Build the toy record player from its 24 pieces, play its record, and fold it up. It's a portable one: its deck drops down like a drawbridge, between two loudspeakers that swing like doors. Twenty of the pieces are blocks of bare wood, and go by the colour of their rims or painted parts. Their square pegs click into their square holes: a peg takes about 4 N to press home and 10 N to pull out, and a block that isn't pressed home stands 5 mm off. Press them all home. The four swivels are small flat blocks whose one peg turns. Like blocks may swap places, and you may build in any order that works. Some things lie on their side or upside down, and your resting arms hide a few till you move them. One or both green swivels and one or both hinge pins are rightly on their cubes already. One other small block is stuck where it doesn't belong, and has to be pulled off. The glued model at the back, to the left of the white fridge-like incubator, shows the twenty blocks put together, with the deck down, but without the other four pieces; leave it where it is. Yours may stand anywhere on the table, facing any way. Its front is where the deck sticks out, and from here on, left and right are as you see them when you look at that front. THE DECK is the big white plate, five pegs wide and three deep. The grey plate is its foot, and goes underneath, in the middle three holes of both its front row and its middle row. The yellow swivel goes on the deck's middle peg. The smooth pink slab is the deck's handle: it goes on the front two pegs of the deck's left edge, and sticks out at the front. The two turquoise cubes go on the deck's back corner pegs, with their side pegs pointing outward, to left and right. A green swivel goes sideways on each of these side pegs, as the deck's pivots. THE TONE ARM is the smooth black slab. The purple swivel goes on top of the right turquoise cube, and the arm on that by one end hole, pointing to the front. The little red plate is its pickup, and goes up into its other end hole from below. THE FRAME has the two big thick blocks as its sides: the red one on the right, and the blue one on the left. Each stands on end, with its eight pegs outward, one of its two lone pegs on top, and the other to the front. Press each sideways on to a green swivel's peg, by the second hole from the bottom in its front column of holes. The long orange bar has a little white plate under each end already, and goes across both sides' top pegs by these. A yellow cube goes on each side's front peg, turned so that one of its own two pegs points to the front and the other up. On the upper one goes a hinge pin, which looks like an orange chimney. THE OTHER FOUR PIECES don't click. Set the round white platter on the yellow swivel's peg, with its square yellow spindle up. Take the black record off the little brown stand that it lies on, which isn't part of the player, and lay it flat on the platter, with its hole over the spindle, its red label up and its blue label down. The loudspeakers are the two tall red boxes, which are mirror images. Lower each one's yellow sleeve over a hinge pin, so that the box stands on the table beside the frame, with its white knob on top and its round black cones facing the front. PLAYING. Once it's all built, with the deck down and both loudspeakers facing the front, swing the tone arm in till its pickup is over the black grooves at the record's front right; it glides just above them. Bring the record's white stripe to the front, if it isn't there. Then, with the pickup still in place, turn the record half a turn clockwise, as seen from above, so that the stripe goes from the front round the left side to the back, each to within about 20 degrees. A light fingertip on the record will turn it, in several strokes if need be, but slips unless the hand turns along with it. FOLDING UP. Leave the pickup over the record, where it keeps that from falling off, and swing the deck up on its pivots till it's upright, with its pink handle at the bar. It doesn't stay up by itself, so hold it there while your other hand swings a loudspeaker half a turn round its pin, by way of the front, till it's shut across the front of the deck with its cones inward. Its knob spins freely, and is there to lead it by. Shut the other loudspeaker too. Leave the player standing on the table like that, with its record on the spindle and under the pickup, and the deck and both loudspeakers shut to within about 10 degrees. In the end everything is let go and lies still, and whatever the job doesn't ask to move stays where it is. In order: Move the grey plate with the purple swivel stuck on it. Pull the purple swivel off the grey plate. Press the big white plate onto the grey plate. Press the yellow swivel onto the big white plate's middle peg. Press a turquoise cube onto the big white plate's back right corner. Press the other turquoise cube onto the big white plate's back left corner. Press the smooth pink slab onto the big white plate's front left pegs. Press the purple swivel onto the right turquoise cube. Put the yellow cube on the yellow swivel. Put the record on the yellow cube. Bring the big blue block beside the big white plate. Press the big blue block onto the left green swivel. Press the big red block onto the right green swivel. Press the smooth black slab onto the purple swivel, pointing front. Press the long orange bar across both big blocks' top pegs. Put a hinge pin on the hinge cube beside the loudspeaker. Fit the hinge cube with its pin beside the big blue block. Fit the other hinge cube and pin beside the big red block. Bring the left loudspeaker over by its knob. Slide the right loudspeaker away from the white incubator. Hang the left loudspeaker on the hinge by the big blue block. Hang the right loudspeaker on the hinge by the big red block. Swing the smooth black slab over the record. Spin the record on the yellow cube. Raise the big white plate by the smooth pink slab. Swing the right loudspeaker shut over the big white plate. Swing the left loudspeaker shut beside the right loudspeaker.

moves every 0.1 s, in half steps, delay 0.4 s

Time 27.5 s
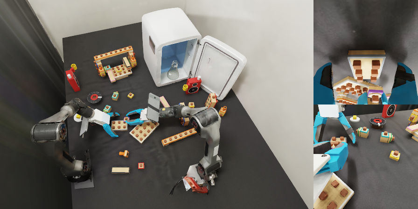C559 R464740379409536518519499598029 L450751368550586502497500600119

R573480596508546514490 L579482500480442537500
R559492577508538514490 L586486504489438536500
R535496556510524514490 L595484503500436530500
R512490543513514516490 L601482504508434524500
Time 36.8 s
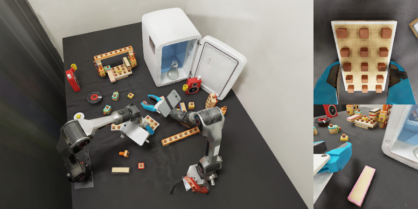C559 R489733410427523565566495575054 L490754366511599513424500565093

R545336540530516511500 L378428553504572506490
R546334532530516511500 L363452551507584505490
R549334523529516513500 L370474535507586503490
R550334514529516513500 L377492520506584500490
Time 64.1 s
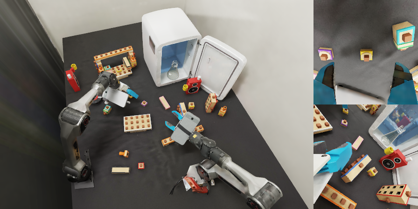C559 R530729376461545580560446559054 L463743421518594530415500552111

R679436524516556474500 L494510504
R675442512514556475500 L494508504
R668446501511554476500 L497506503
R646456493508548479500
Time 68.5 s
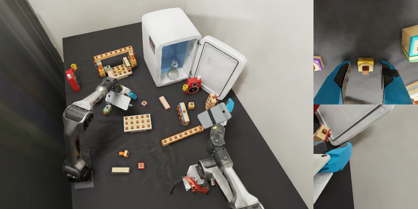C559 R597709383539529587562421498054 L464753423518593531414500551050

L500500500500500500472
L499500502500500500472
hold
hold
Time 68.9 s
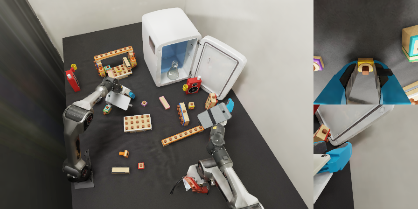C559 R597709383539529587562421498054 L464753423518593531414499551028

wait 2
R479498516489484479466 L499466497
R458498533477470459466 L498434495
R426496556464450431478 L512412457497518501490
R403494571459436416495 L525400422497538503490
R387496575459428404500 L540414382496560505490
R378496576461422400500 L553434358496572505490
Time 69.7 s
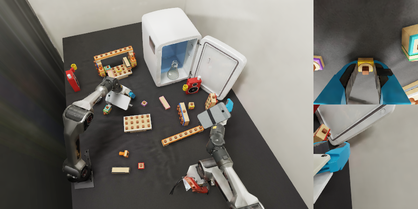C559 R595708386537530588549413509023 L464749423518594530415500552028

R368502573466420398500 L553458341497578503490
R361502570470418397500 L548476332496580500490
R353510562476416397500 L539488339498576499490
R348514558481412397500 L535496349499572497490
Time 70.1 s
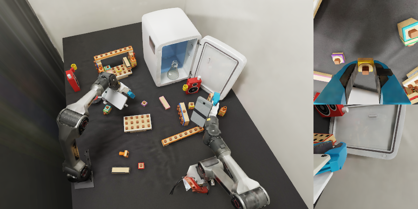C559 R578708398519537591490409540021 L470735407524594523435498576028

R341518549487410397500 L527514376500558496490
R334520545491408398500 L523532398500548494490
R327526534497408401500 L515544437500528496490
R326532525502406404500 L509548469501514496490
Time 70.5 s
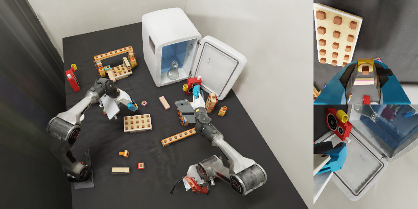C559 R556710409501546589425442531021 L476733383531594511471499596028

R333536512505410412500 L506530489
R340536504509414420500 L504514495
R360534497510426433500 L505506493
R379530493511434442500 L503504491
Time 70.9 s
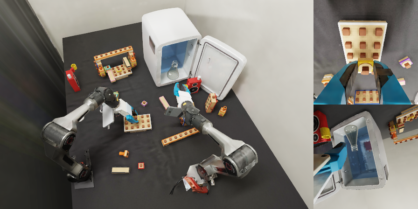C559 R533714415486553584401488491021 L478739373534594505487499599028

R405524490510448457500 L503504491
R423518490508458467500 L502504490
R452508493504476484500 L503502493
R472500494501488496500 L502502494
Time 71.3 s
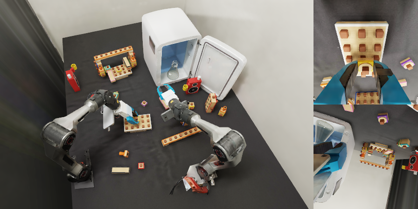C559 R511721416475559577418529450021 L478741373535594506488498599028

R484494496
R489492496500498506500
R489492496500498506500
R489494496500498506500
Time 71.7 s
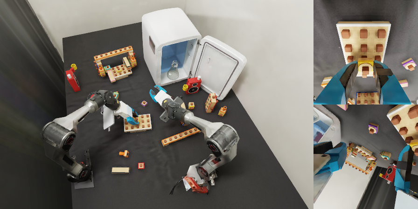C559 R503724416471561574434543438021 L478741372535593505487499599028

R493494497
R496494499
hold
hold
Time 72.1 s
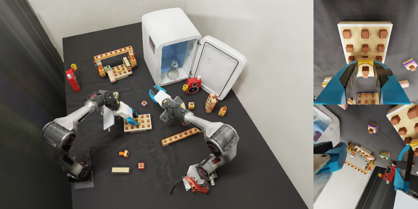C559 R502724416470561573435543438021 L478742372535594505487500599028

hold
hold
L496500500
L492502499501500496490
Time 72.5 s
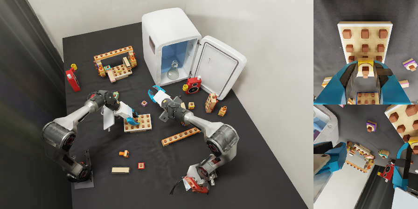C559 R501723415469561573435542437021 L478742372535594505487500599028

L492506499
L496506500
L496506505
L496506505
L496506505
L495508502
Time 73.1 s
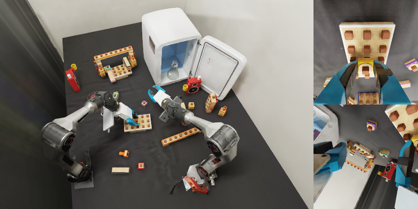C559 R501723415469560573434542437021 L478743371536593505488500599028

L493510502
L493512502
L492510499
L494508500
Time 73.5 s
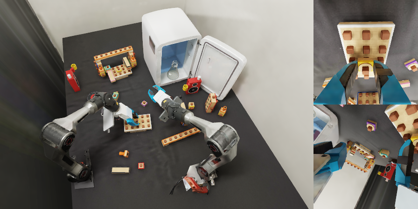C559 R501723415469560573434542437021 L478743371537593506488498599028

L494508498
L494508498
L492506499
L494506498
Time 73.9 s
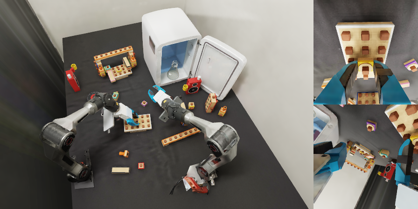C559 R501723415469560573434542437021 L478743372537593506488498599028

L494506498
L496506499
L496504499
L497504497
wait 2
L499504502
L500510504498500499490
L495518496497500503490
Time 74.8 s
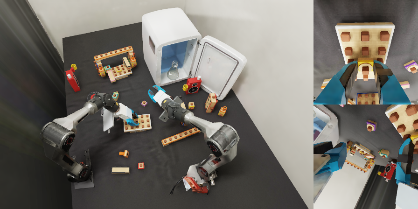C559 R501723415469560573434542437021 L478744371537593506488499599028

L492524488494502504490
L487530484493502508490
L482536478490504509490
L479540475489504511490
L476544472489506511490
L476542472489506511490
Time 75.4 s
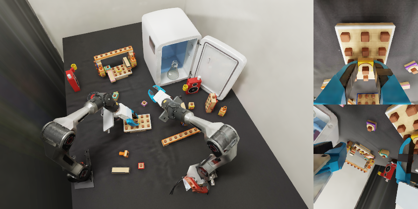C559 R501723415469560573434542437021 L478745372537593505488499599028

L476542472489504511490
L478540473489504511490
L478540473489504511490
L478540473489504511490
L476540472489504511490
L488524487493502506490
L499508497497500501490
L497510497
L496512494
L496512494
L496512494
L496512494
L496512494
L496512494
L496512494
L496512494
L496512494
L496512494
L496512494
L496512494
L500504500499498502490
L507496505502498501490
L500508496499500504490
L490520488495500507490
L485528482493502508490
L479536477491504512490
L474542471489504513490
L468550465486506516490
L462558458485508518490
L458564452482508521490
L460562453482508519490
L461558456482508519490
L461558456483508517490
L461556456485508518490
L460556457485508518490
L461558456483508517490
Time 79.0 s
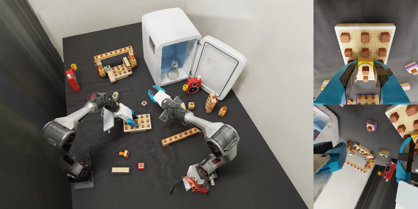C559 R501723415469560573434542437021 L478745372537593505487499599029

L461558456482508519490
L461558456482508519490
L474538473489504513490
L487520489495502507490
L492514493496500505490
L497510497499500504490
L495512496
L495512496
L495512496
L495512496
L493512495
L495512496
L495512496
L495512496
L495512496
L495512496
L495512496
L495512496
L495512496
L500502500500500500514
L506490507503500497506
L507488505
L508490501500502500500
L513484500
L518476504499502502500
L518474504
L519474505
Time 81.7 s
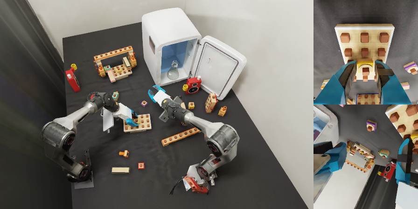C559 R501723415469560573434542437021 L477744372537593505488499599034

L519474505
L519474507504500495500
L519474507506500496500
L519474507506500496500
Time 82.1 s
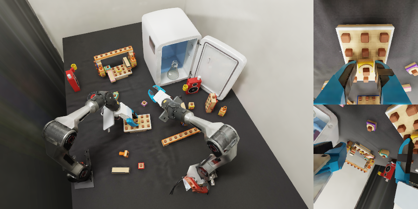C559 R501723415469560573434542437021 L477744371534594503488501599034

L518476509506500496500
L516478508504500495500
L512480509504498495500
L506486507
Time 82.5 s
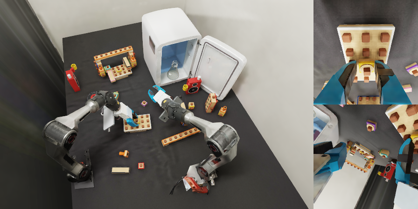C559 R501723415469560573434542437021 L478744371534594503488501599034

L505490504
L505494504
L504496501
hold
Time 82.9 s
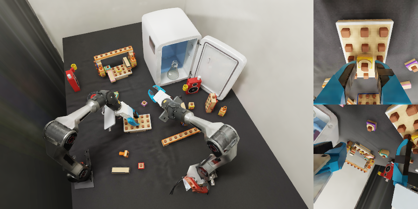C559 R501723415469560573434542437021 L479742372535594504489500599034

hold
hold
hold
L500496500499500502500
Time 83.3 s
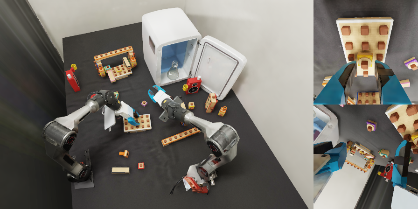C559 R501723415469560573434542437021 L480742372536593504488500599034

L500494500500498504500
L498496499
L494500500
L492504499
L493502502
L493502502
L494504500
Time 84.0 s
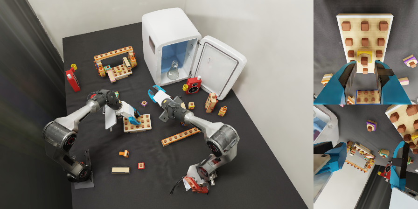C559 R501723415469560573434542437021 L480740372535593505486500599034

L496504500
L496502500
hold
L498502499500500500466
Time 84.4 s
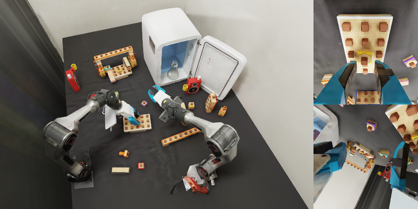C559 R501723415469560573434542437021 L480740372535594505487500599034

L500500500500500500466
L500500500500500500480
L501502498498500499489
L500502500498500499489
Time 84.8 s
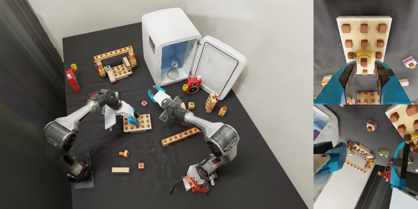C559 R501723415469560573434542437021 L480740372534594505487499599019

L500502500500500500489
hold
hold
hold
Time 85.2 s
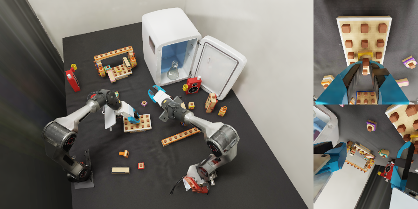C559 R501723415469560573434542437021 L480740372534594505487499599012

hold
L500506500
L499512502
L493518495495502502490
L489526489494502504490
L485532484491502507490
L482538480488502508490
L479544477488502510490
L476550474487502512490
L471556468484504513490
L466562464484504515490
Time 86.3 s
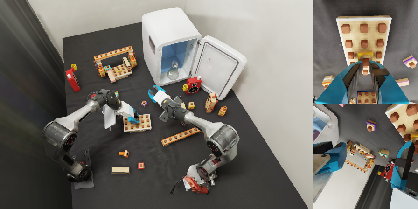C559 R501723415469560573434542437021 L480740372534594505489499599012

L468560467482504515490
L468560467482502515490
L468558467482502515490
L470558465482502515490
L470558465484502513490
L470558465484504513490
L481544478488500508490
L489528489492498504490
L492524493492498504490
L496520494495498502490
L494522493495498502490
L494522493495498502490
L492522493494498504490
L493522491494500504490
L492522493494498504490
L492522493494498504490
L492522493494498504490
L492520493495498502490
L494520493
L494520493
L494520493
L494520493
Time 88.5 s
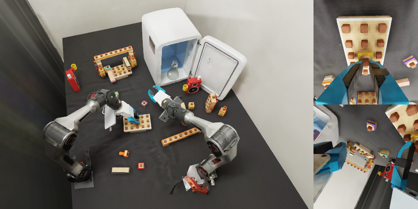C559 R501723415469560573434542437021 L480740372534594505488499599011

L494520493
L494520493
L494520493
L494520493
L497508497497500501514
L502494501501500498509
L500496500501500498506
L502492501
L502492501
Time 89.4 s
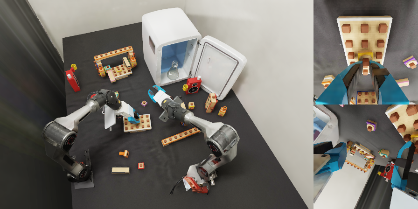C559 R501723415469560573434542437021 L480741372534594504488500599013

L502492501
L502492501
L502492501
L502494501
L502494501
L502494501
L502494501
L502494501
L501496503
L501496503
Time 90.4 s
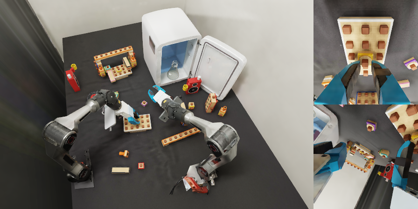C559 R501723415469560573434542437021 L479741371535594504487500599020

L501496503
L501496503
L501496503
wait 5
L496470500502502501500
L488440498501504503500
L489444496517536513500
L489464494531566525500
L494492500542584531500
L499502504543590533500
L502506507538580529500
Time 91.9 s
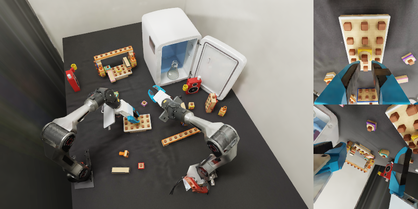C559 R501723415469560573434542437021 L479733372533594505496496600020

L502506511535572526500
L504508512526556522500
L506506513523546519500
L507506511515528512500
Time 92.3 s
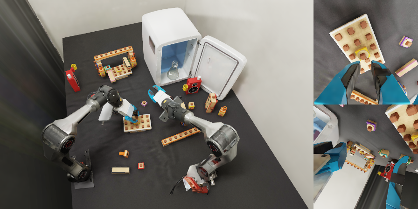C559 R501723415469560573434542437021 L478732371524596512539479590020

L504506508508516507500
L504506508503506503500
L504506508
L504506508
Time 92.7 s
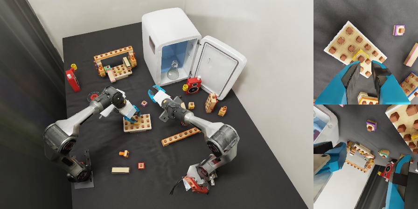C559 R501723415469560573434542437021 L478733371519597518564474572020

L504506508
L502506505
L503502503
hold
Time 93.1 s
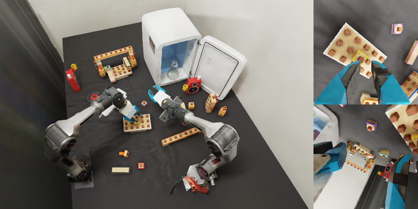C559 R501723415469560573434542437021 L478733372518597518565474572020

L502500501500500500479
L500500500500500500479
L500500500500500500493
hold
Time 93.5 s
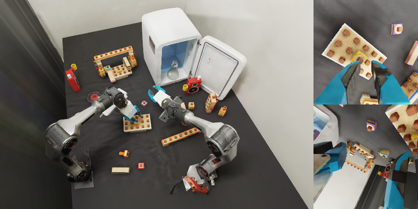C559 R501723415469560573434542437021 L479734372518597519565474571020

hold
hold
hold
hold
